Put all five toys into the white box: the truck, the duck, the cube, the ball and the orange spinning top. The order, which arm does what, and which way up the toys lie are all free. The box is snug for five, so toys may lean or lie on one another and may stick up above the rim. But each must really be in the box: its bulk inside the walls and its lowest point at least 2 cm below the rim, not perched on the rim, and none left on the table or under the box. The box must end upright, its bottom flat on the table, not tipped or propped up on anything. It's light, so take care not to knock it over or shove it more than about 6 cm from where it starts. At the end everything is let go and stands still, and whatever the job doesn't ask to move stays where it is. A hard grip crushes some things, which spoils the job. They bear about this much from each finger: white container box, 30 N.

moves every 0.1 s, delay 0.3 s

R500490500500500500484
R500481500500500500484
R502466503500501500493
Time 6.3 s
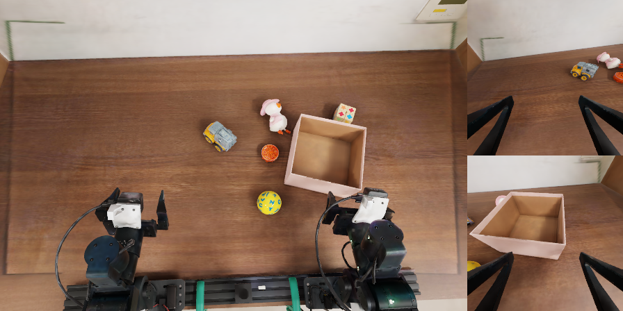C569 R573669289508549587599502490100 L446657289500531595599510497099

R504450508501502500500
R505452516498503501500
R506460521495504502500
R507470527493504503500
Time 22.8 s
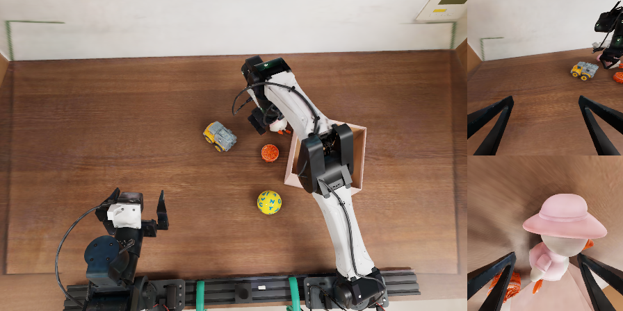C569 R534690352527596505581474553093 L446657289500531595599510497099

R505501502
R503501501
R503501501
R503501500
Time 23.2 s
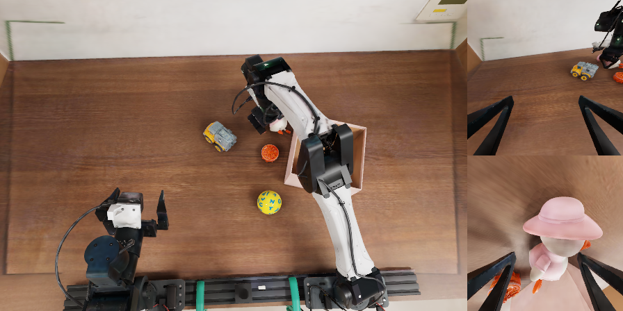C569 R534690352527596506581474553093 L446657289500531595599510497099

R503500500
hold
hold
hold
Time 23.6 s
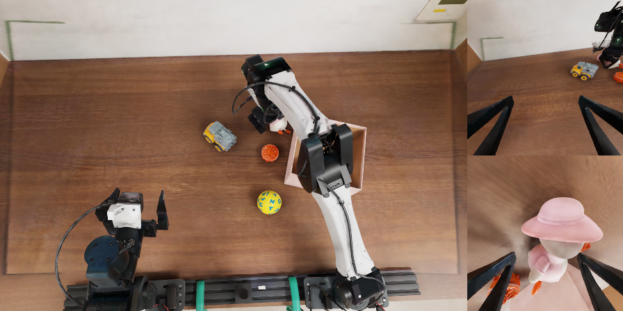C569 R534690353527596506581474553093 L446657289500531595599510497099

hold
R499500499500500500460
R499500499500500500460
R499500499500500500460
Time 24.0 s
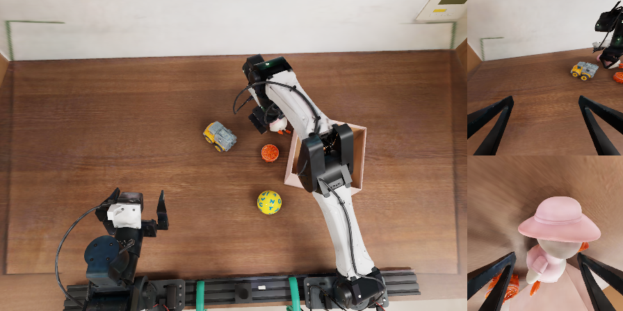C569 R535690353527596506581474552093 L446657289500531595599510497099

R500500499500500500476
R499500499500500500482
R500500498500500500482
R500500498500500500482
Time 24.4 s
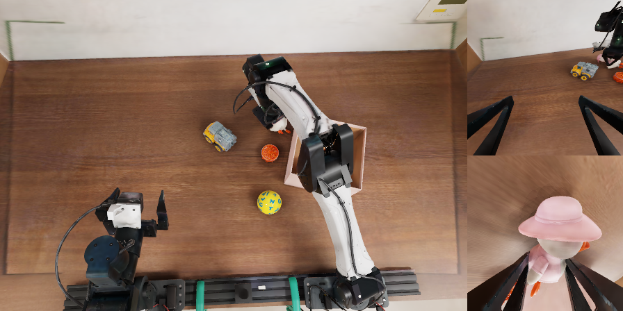C569 R535690353527596506581474552049 L446657289500531595599510497099

R495493495500499500490
R489485492501497501490
R489477493504497502490
R487470494505497503490
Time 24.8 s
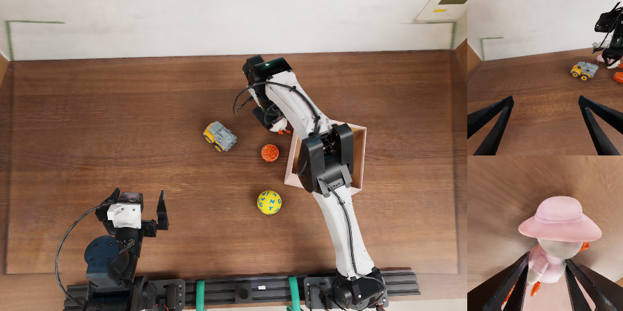C569 R535690353527596506581474552049 L446657289500531595599510497099

R484460496508497504490
R482450500511496505490
R480434500514497507490
R479425499517497508490
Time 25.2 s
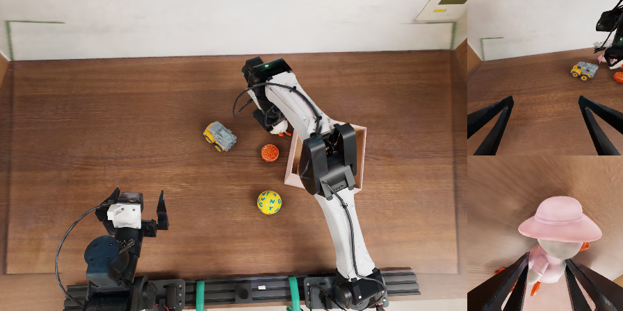C569 R534688349528596505580474554049 L446657289500531595599510497099

R484418491517500509490
R490415484516503510490
R511432477510512508490
R530452472505520507490
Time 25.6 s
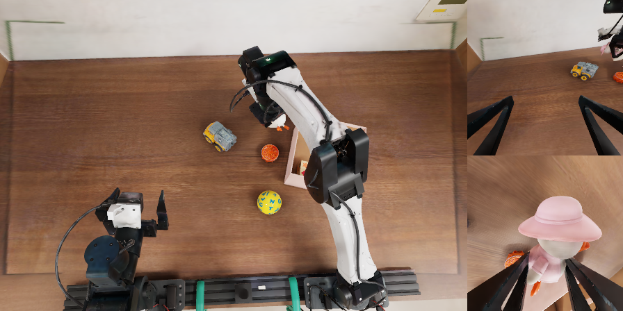C569 R530673348523596515580473554049 L446657289500531595599510497099

R545479463498528504490
R555495458494533503490
R560502453493537501490
R558502451495538501490
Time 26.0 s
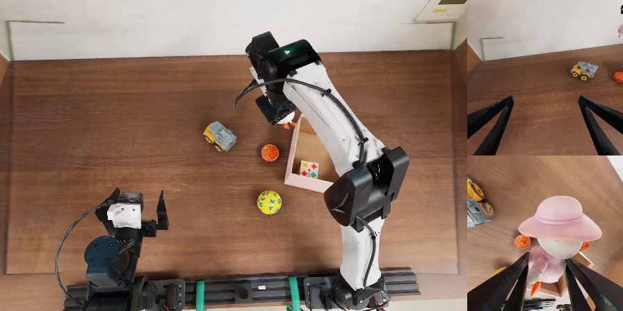C569 R534655340519596520586474544049 L446657289500531595599510497099

R550499457497535501490
R543498463499532501490
R528498477501524501490
R517498487502518500490
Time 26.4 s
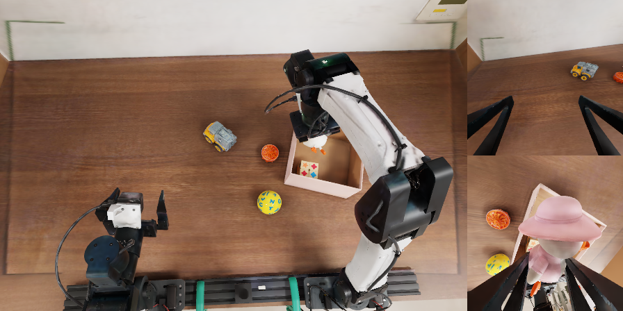C569 R555659323525597498596475515049 L446657289500531595599510497099

R507496495503511500490
R502494499504507501490
R501492500504504501490
R501492501504503501490
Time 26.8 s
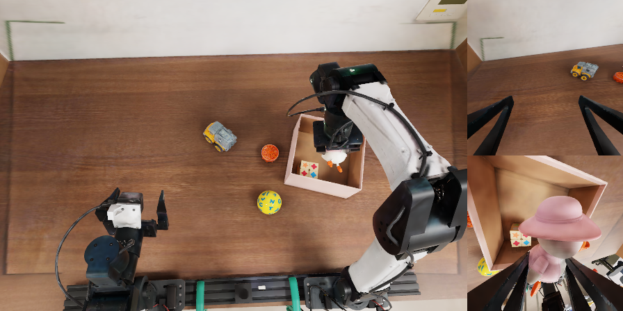C569 R565661315525596489597475494049 L446657289500531595599510497099

R501491501504503501490
R501491501504503501490
R501492501504503500490
R500495501
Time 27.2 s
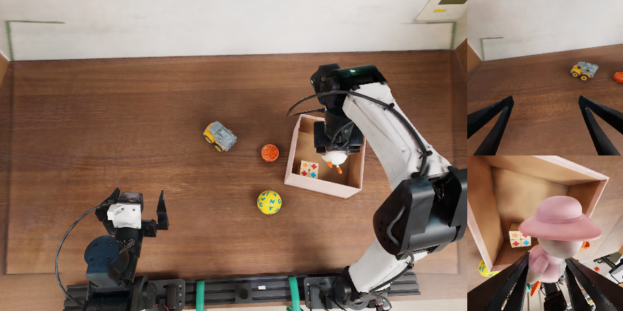C569 R565661315524596488596475492049 L446657289500531595599510497099

R500498501
hold
hold
R503503499
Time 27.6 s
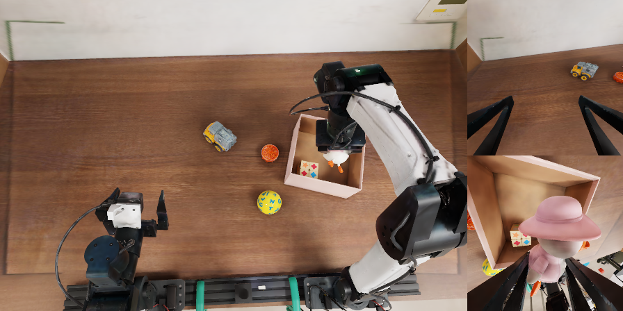C569 R565659315523597490596476488049 L446657289500531595599510497099

R505506498
R508513496
R510518495499499500490
R512529494497499499490
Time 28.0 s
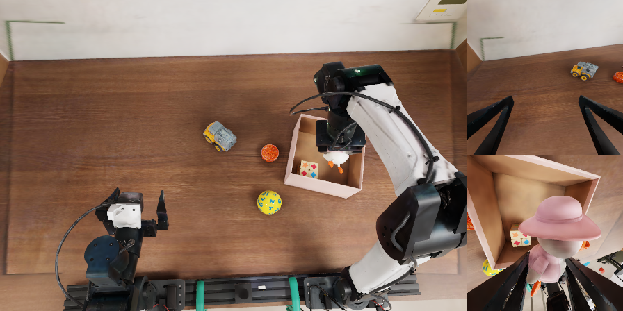C569 R566660314523597490596475488049 L446657289500531595599510497099

R513538493495498499490
R512542492494498499490
R512544492494497499490
R511543492494497499490
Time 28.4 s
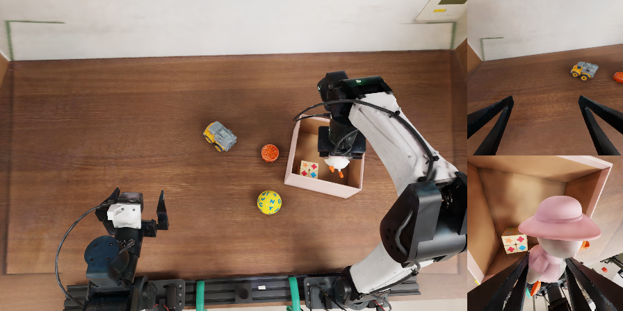C569 R568667313523597490596476485049 L446657289500531595599510497099

R511543491493497499490
R509537492493497499490
R508532493493497499490
R506522495495497499490
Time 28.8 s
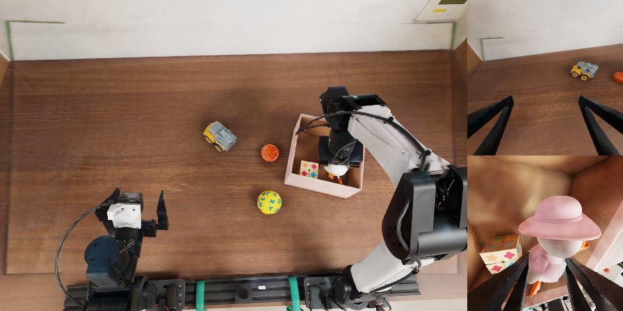C569 R572679312523597490596476484049 L446657289500531595599510497099

R504515498497497499490
R503511498498497499490
R503510498497497499490
R503508497497497499490
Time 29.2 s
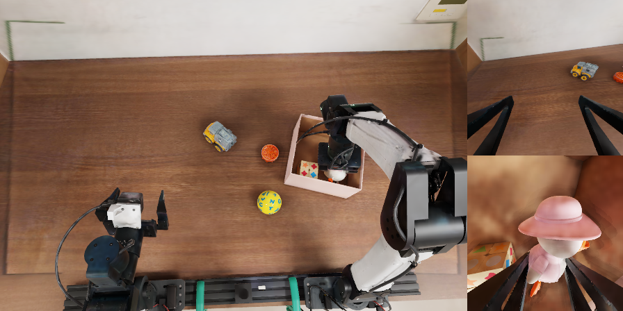C569 R573686311522597488596476485049 L446657289500531595599510497099

R503507498497497499490
R502508497497497499490
R502507498497497499490
R502507497497498499490
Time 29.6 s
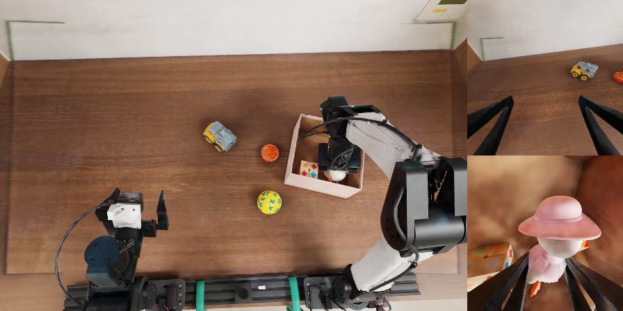C569 R574686311522597488596476485049 L446657289500531595599510497099

R502506498497498499490
R501504499
R501502500
hold
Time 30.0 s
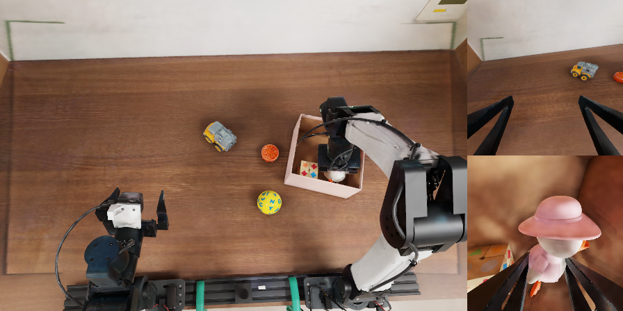C569 R574687311523596487596475487049 L446657289500531595599510497099

hold
hold
R500499501501501500514
R500499501501501500513
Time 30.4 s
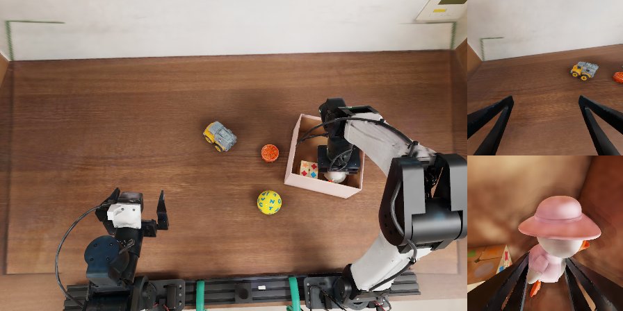C569 R574688310524596486596475489049 L446657289500531595599510497099

R495489505503499500510
R490479511505498501500
R488470512506498501500
R487464513507498501500
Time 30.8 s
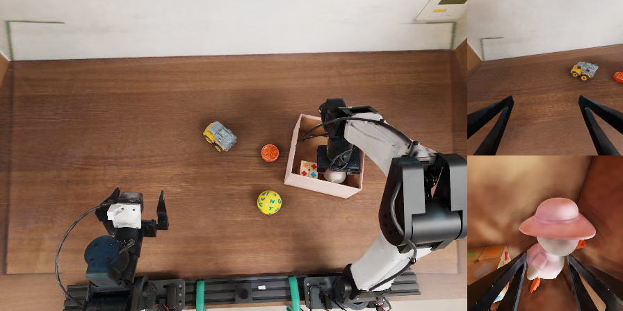C569 R574688310524596486596474489061 L446657289500531595599510497099

R483456512508498501500
R482450513509498502500
R473442516510496504500
R464437517511493506500
